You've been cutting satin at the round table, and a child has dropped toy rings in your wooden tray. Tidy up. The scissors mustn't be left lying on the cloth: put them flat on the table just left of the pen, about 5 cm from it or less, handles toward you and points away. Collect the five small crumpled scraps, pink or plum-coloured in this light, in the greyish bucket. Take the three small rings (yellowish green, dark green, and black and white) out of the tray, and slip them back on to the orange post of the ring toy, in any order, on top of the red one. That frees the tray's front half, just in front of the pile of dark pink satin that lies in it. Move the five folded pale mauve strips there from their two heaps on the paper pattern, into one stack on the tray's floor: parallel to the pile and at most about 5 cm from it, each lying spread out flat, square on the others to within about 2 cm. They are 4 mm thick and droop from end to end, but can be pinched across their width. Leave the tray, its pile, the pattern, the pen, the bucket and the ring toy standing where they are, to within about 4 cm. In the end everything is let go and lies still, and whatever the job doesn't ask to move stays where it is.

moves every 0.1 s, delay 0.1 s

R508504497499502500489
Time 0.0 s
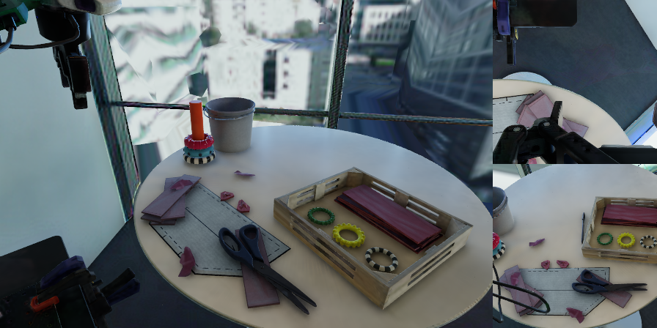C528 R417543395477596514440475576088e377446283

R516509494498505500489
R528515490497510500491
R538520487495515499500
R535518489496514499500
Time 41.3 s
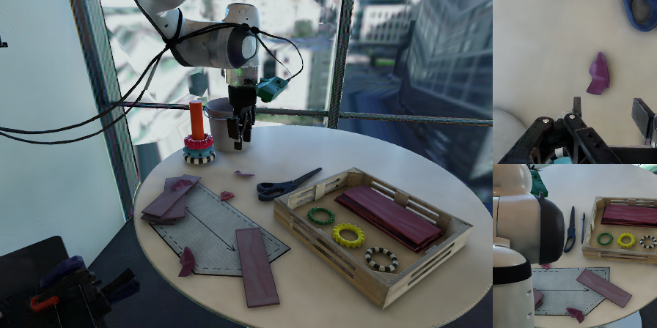C528 R497591449500600500463500407053e448481349

R502514495
R504529493500502500500
R505539492
R505535492
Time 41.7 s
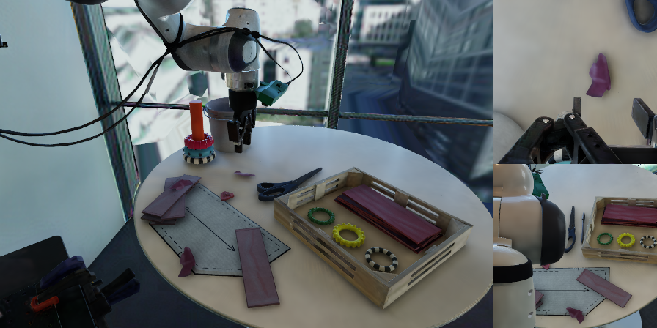C528 R498596448500600500463500407053e450482349

R504534493499503500500
R503528495499504500500
R503524497499504499500
R504521498500504499500
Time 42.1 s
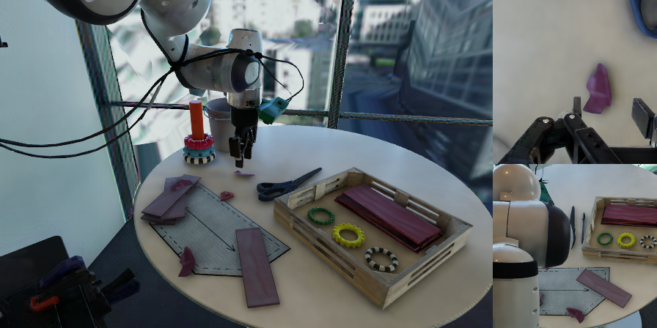C528 R498606447498600500463499407053e452487350

R504519499500504498500
R504513500499504498500
R503511500499504498500
R503509500499504498500
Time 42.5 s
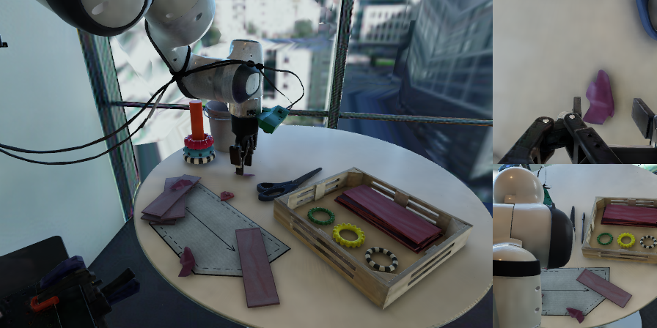C528 R498610446498600500463500407053e453489351

R504510501499504498500
R504511500499504498500
R504512501499504498500
R504510501499504498500
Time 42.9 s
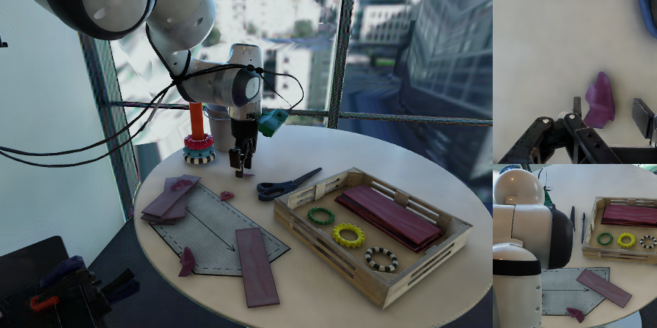C528 R498613446498600501462500407053e453490351

R505507501499503498500
R505504502499503498500
R505502502499503498500
R505501502499504498500
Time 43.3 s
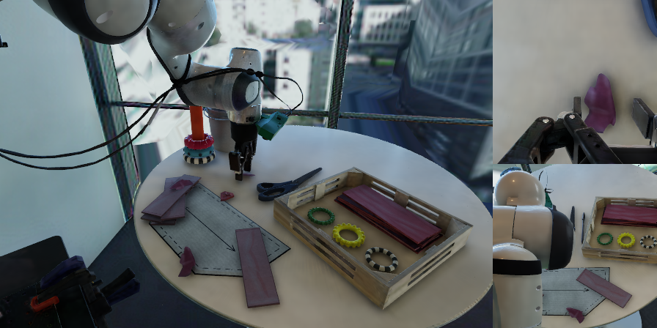C528 R498614446498600500463500407053e453491352

R505501502499504498500
R504502501499503498500
R503502501
R502501500
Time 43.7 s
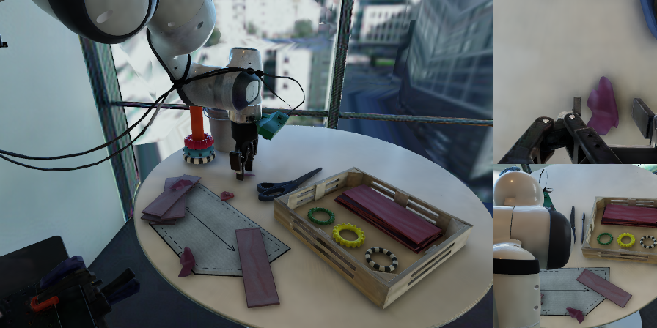C528 R499614446500600500460500408053e453491352

R501501500
hold
R500500499500500501460
R500499499500500501460
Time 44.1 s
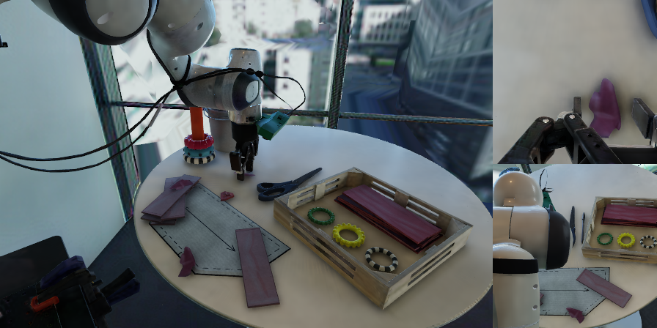C528 R499615447500600500459500409050e452492353

R499499499500500501460
R499499499500500501461
R498500499500500501471
R498500499500500501472
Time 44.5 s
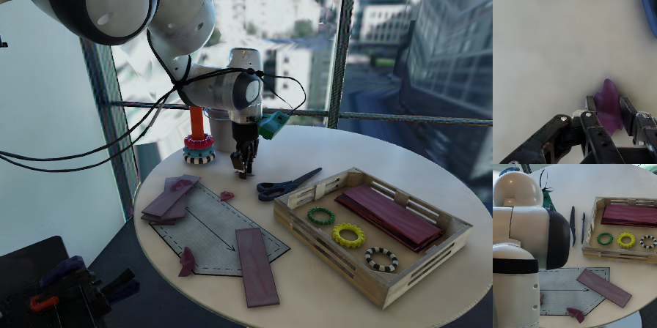C528 R499614447501600500459500409029e453492353

R498500499500500501472
R498500499
R498500499
R498500499
R498500499
R498500499
R498500499
R498500499
R498500499
R498500499
R498500499
R498500499
R498500499
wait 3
R499490499
R499481499500500500490
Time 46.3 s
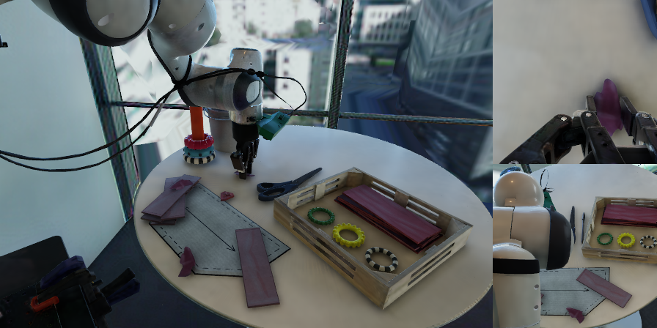C528 R499614447500600500459500409029e453491352

R500461503502505498490
R501443505503510497490
R501428511505517495490
R498420515506522494490
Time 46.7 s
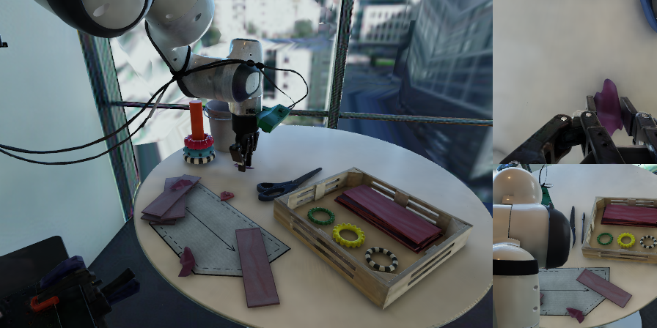C528 R499604450500600504453503412029e451487351

R496422523507525494490
R494427529507527495490
R492435537508527495490
R493440544508528496490
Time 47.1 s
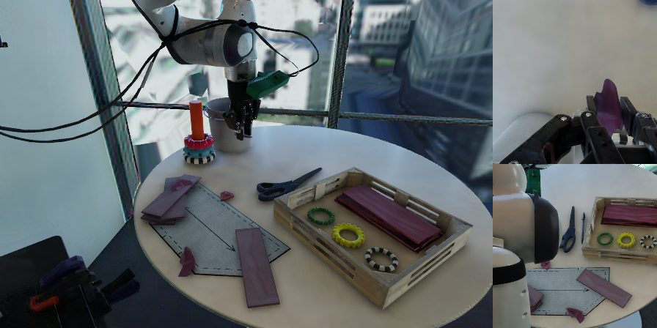C528 R497583459505599512434512426029e445478350

R496446553509528496490
R500449559510528496490
R502458557509525496490
R504466555509523497490
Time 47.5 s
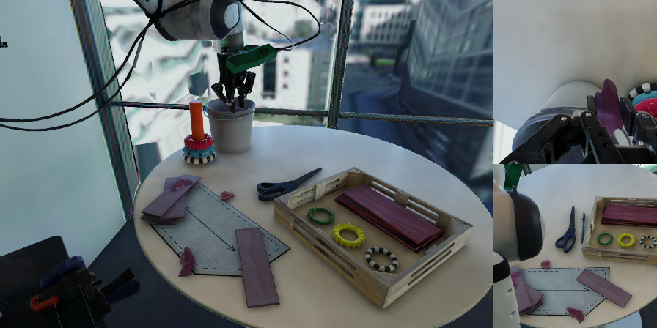C528 R492568474510598519418519446029e440477354

R505473553508521498490
R508484540506516498490
R509488541506515498490
R508490545507516498490
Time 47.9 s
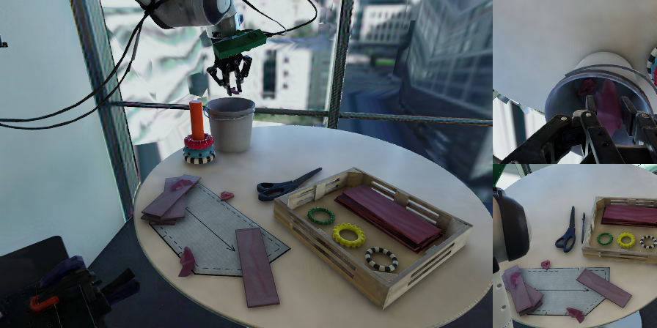C528 R490562485514596523411522461029e436482360

R507490549508517498490
R505499552509518498490
R504509553509518498490
R505512544508515498490
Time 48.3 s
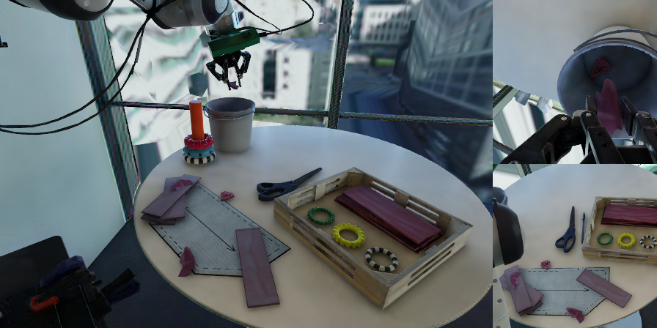C528 R489561497516595528405523477029e435491366

R507523535507514498490
R508530528507514497490
R510532523508514497490
R510536520508511496490
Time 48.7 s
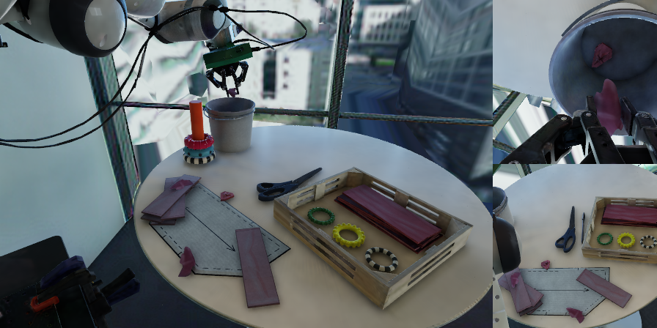C528 R488572503517594529403521489028e433501372

R509538517507508495490
R509530514505505495490
R509531512504504494490
R509528511504503494490
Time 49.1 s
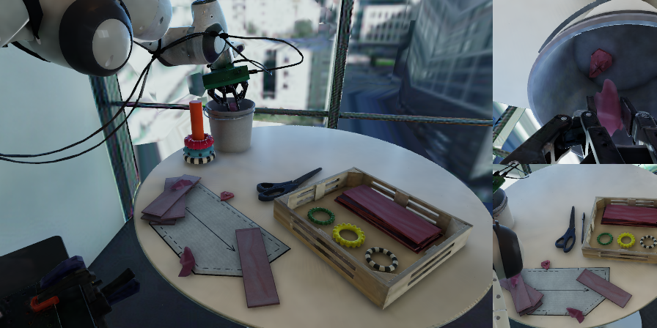C528 R488585505517594531402520494028e433508374

R509523512504502494490
R508520512504502494490
R509516512503502494490
R509513512503502493490
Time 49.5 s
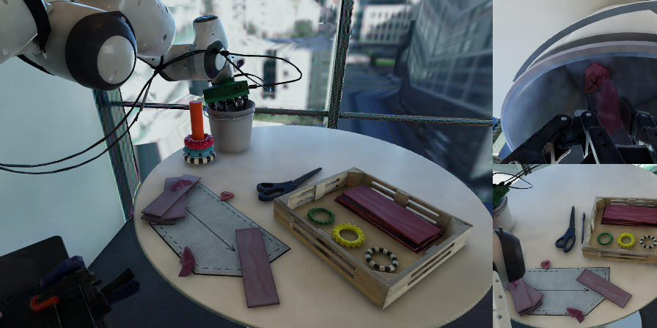C528 R488594505517594531402519495028e434513374

R509509512503502493490
R509504512504502493490
R509501512504501493490
R509500511504501493490
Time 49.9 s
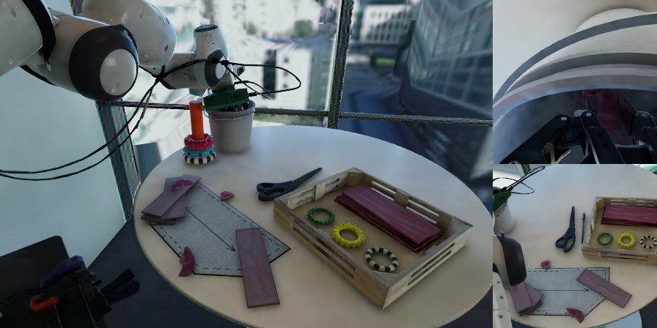C528 R488599505517594531402519495028e433517375

R509501511503501493490
R508502511503501493490
R508503511503501493490
R508502510503501493490
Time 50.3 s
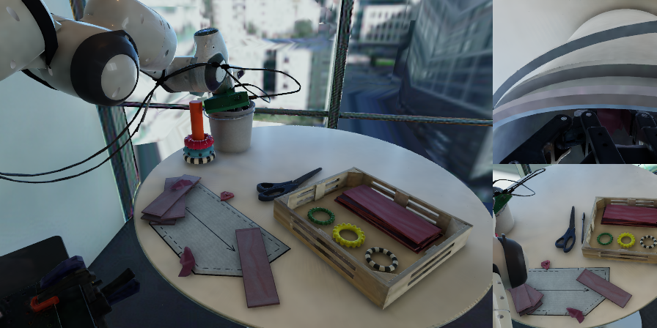C528 R488601505517593531402520496028e433519375

R508499510503501494490
R507496510503501494490
R507494510503501494490
R507493510503501494490
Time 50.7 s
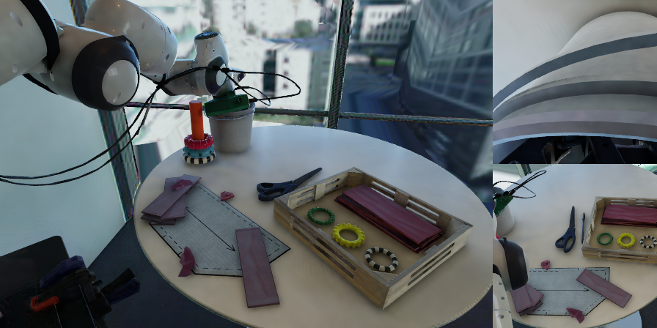C528 R488603505517593531402520496028e433521375

R507493510503501494490
R506494509502501494490
R504497506502501496490
R503499504
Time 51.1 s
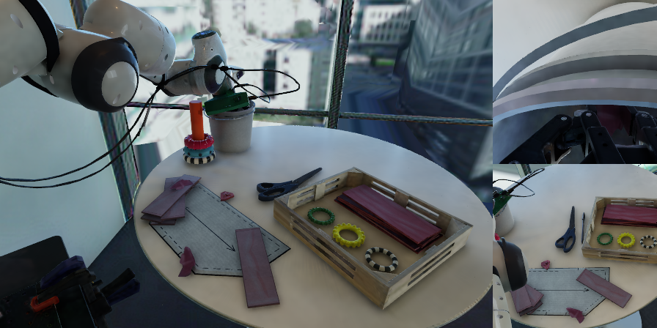C528 R489601508522592533403524497028e432522376

R502501501
R502500499
R502500498
hold
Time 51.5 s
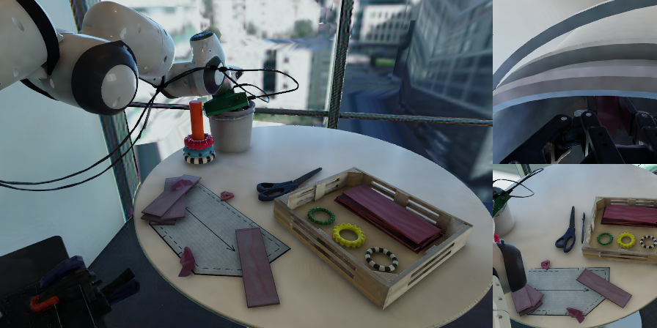C528 R490601508523591534403526497028e432523376

hold
hold
R500500499499500501515
R499500499499500500515
R499500499499500501515e500498500
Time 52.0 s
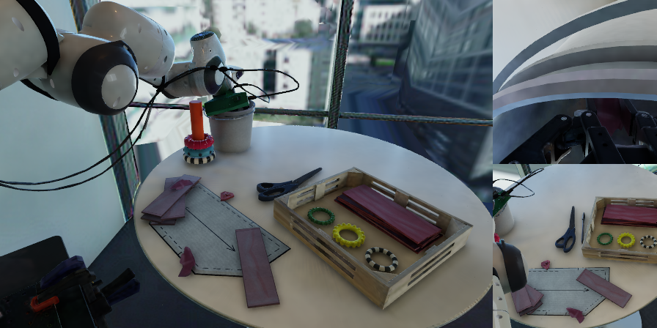C528 R490601508523591534403526498036e432523376

R498500499499500501507
R498500499
R498500499
R498500499
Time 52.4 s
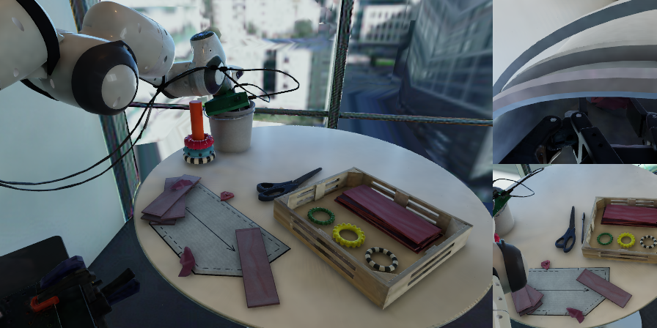C528 R490601508523591534403526498043e432523376

R498500499
R498500500
hold
hold
